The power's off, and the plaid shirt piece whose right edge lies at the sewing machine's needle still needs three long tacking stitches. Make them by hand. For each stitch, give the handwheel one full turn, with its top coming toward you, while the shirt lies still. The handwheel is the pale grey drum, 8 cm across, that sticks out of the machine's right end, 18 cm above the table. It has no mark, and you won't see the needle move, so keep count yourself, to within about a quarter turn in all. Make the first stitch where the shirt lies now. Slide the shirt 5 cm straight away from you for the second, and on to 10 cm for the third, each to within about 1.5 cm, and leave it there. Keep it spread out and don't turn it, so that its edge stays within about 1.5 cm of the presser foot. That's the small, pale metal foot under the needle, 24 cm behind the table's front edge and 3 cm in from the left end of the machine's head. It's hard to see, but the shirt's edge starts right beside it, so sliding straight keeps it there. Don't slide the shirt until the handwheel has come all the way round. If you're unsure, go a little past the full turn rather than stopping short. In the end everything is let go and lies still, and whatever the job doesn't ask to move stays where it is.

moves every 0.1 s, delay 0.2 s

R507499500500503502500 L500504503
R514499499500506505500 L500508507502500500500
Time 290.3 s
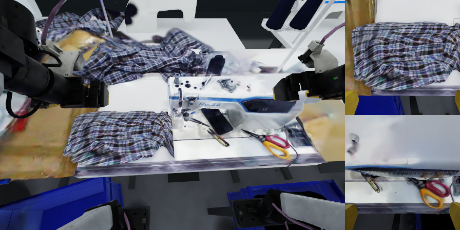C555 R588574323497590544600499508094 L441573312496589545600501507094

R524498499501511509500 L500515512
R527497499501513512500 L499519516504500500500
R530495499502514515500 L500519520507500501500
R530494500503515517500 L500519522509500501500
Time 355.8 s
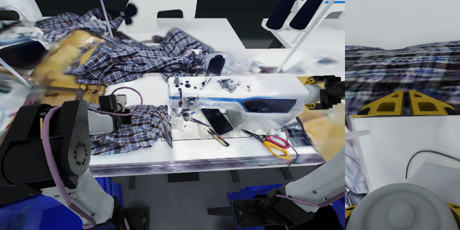C555 R644607356486579559505560420077 L442645353496571570600500505005

R505476517538498498490
R504474515538498498490
R505473514538498498490
R504471512538499497490
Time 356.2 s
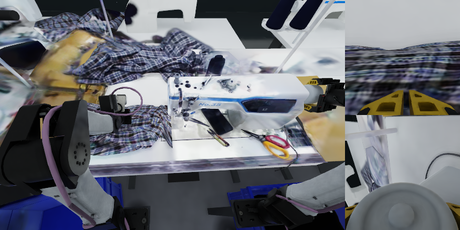C555 R644606357485561578504579439077 L442645353496571570600500505005

R504469510538499497490
R503467508538499496490
R502465506537499496490
R500464503537499496490
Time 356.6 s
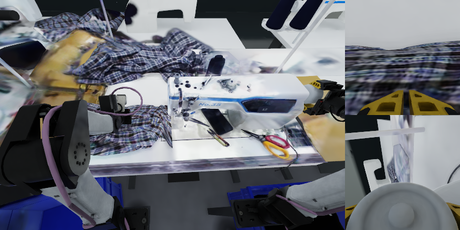C555 R644605358484531594502595469077 L442645353496571570600500505005

R499464500537499496490
R498471499533499497490
R497477497529499498490
R498487498520500500490
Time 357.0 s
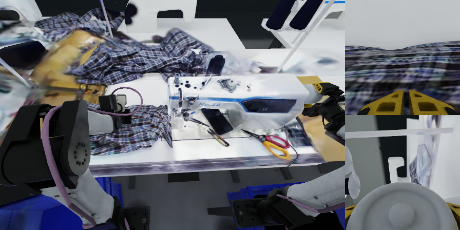C555 R644603358483508598500600492077 L442645353496571570600500505005

R499498499511501501490
R499499498506501501518
R499500497504501501518
R499507497497501501513
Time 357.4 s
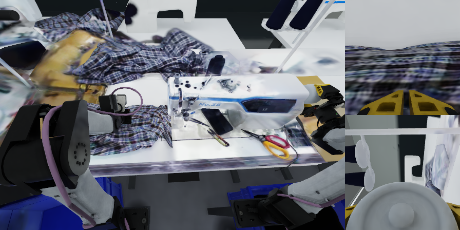C555 R644603358483491598499600509081 L442645353496571570600500505005

R499512496491500501500
R498515491484500501500 L501501503
R495516485478498501500 L501501506
R494516478473498501500 L501501510
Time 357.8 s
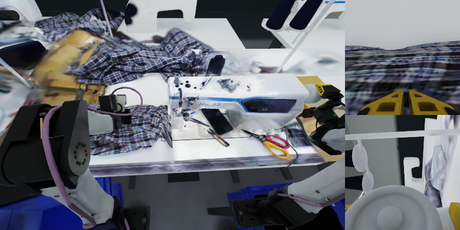C555 R645605358484496599496600504094 L442645353496571570600500505005

R492515473471497502500 L501501515
R493512472469497501500 L500502520
R493509471469497501500 L500502524
R494505474468498500500 L500502524
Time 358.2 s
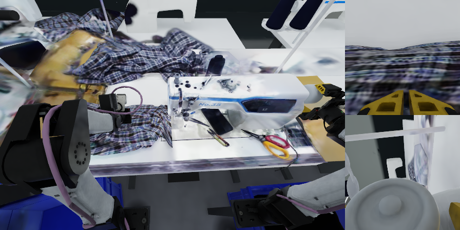C555 R644605354484520597497598479094 L442645355496572569600500505005

R494502475468499499500 L500503524
R494500480468499499500 L500503524
R494498483468499498500 L500503525
R493499489469499498500 L500503524
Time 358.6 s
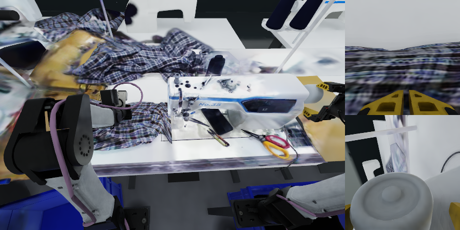C555 R646604350484547587497588452094 L441645360497572569600500505005

R492506493468498499500 L500503524
R493517495467499500500 L500503523
R493521495466499500500 L500503522
R494521495468499500500 L500503520
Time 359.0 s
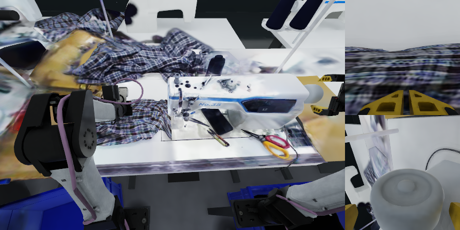C555 R645600351486567573501574433094 L441645365497572569600500505005

R494518495471499499500 L500503517
R496514492479500499500 L500504514
R497512491482500500500 L500503512
R498509493485500500500 L500503511503499500500
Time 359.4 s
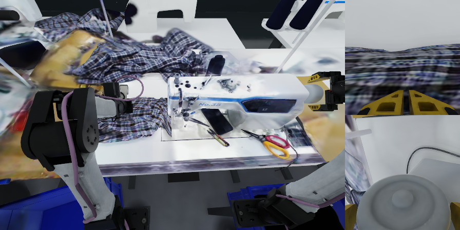C555 R644604354486584552503552415094 L441645368497573569600500505005

R500507498488500499500 L500503511503499500500
R499507500491499499500 L500503511503499500500
R499505500493500500500 L500503511503499500500
R501503502494500499500 L500503511503499500500
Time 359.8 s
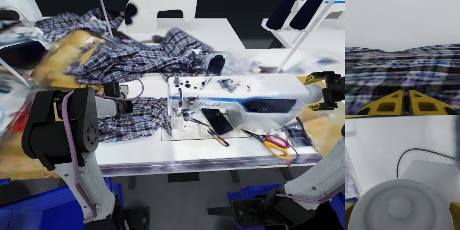C555 R644607355487591539505540409094 L441645368497573569600500505005

R502502502496500499500 L500503511503499500500
R500502501497500500500 L500503511503499500500
R499503498 L500503511503499500500
R500502498 L500503511503499500500
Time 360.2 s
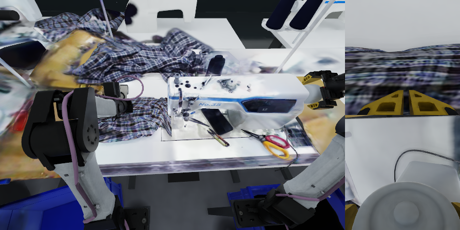C555 R644607356488593536506537407094 L441645368497573569600500505005

R501502499 L500503511503499500500
R501502499 L500503511503499500500
L500503511503499500500
L500503511503499500500
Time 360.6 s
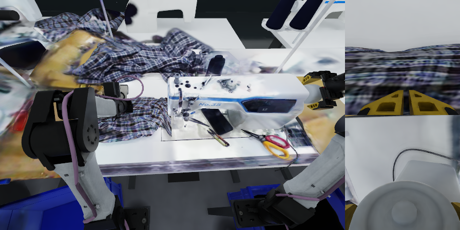C555 R644607355488593535506536407094 L441645368497573569600500505005

L500503511503499500500
L500503511503499500500
L500503511503499500500
L500503511503499500500
L500503511503499500500
L500503511503499500500
R500500501500500500472 L500501505503499500500
R500501501500500500472 L500500500503499500500
R503497509507499499485
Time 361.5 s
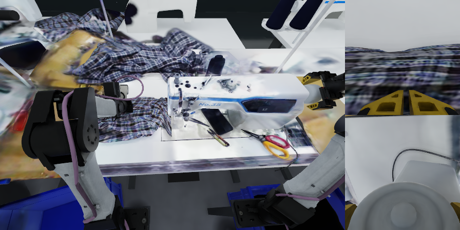C555 R644608355487593534506535407087 L441645368497573569600500505005

R506493516514499498488
R505490519522498498488
R505487523528497498488
R504485523533497498490
